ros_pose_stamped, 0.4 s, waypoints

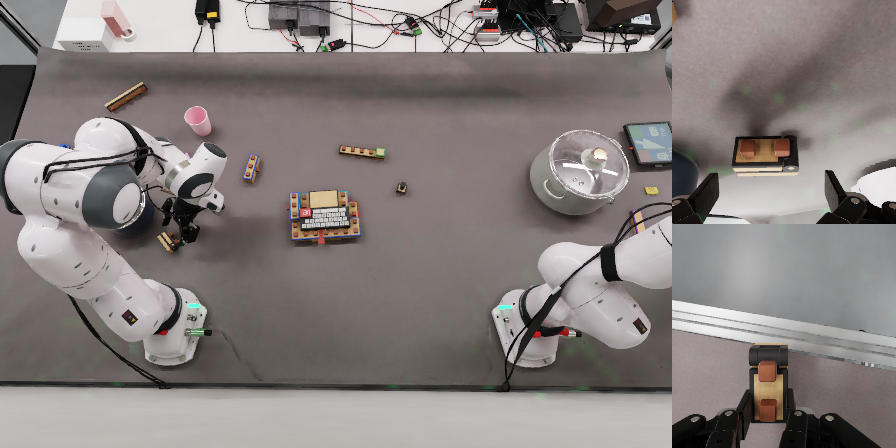R 163 -1169 75, 4 -5 -100, -98 -18 -3, 31. L 229 557 48, -48 54 -69, -75 -66 1, 89. Camera -154 26 1214, 34 1 -94, 1 -100 -1
right_pose: {position: {x: 0.1625, y: -1.1687, z: 0.0749}, orientation: {x: 0.768, y: -0.640, z: 0.030, w: 0.008}}
right_gripper: {position: 0.0311}
left_pose: {position: {x: 0.2289, y: 0.5573, z: 0.0482}, orientation: {x: -0.836, y: 0.379, z: 0.362, w: 0.161}}
left_gripper: {position: 0.0886}

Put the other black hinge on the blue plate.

right_pose: {position: {x: 0.1696, y: -1.1440, z: 0.1434}, orientation: {x: 0.777, y: -0.629, z: 0.029, w: -0.003}}
right_gripper: {position: 0.0002}
left_pose: {position: {x: 0.2227, y: 0.5693, z: 0.0308}, orientation: {x: -0.837, y: 0.378, z: 0.362, w: 0.162}}
left_gripper: {position: 0.0882}
